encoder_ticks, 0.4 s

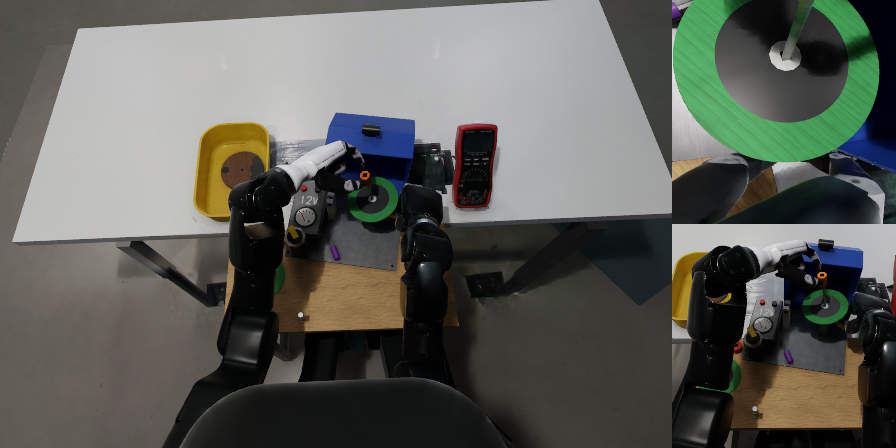R joints -42 11 -15 2 -102 11 55, 531 -115 56, 25 29 -92, 95 -24 18, 0, tips -6 97 165, -6 127 173, -16 96 119, -34 97 119, -51 98 109. L joints -60 -1 5 14 51 20 -64, 538 -43 190, -13 -77 -62, 98 -19 3, 17, tips -13 97 169, -14 141 176, 1 103 122, 22 107 121, 38 109 117. Camera 154 -11 853, 40 3 -91, -2 -100 -5
1575,2176,1879,2065,893,2170,2674,0,-6,97,165,-6,127,173,-16,96,119,-34,97,119,-51,98,109,1361,2040,2110,2206,2628,2274,1324,17,-13,97,169,-14,141,176,1,103,122,22,107,121,38,109,117

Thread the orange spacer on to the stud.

1575,2176,1878,2072,893,2171,2678,0,-6,97,165,-5,126,173,-16,96,119,-34,97,119,-51,98,109,1367,2033,2123,2222,2629,2252,1332,0,-13,97,169,-14,141,176,1,103,121,22,107,121,38,109,117
